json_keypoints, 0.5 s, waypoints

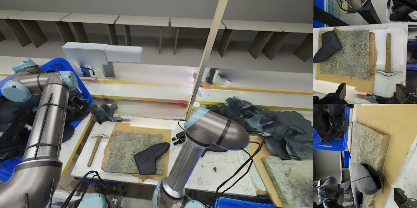R 426 -155 64, -42 86 -29, 12 -26 -96, 87. L 399 417 390, 0 -33 -95, 0 95 -33, 87. Camera -47 -42 986, 68 3 -73, 6 -100 2
{"right": {"points": [475.9, -258.2, 98.0, 419.4, -140.7, 115.1, 432.0, -168.7, 12.3]}, "left": {"points": [399.6, 456.3, 503.6, 399.2, 467.8, 372.8, 399.5, 366.6, 407.6]}}

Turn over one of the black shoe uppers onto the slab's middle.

{"right": {"points": [464.2, -228.3, 97.0, 408.3, -110.5, 114.1, 420.9, -138.7, 11.1]}, "left": {"points": [399.8, 456.2, 503.6, 399.3, 468.2, 372.6, 399.5, 366.4, 407.6]}}
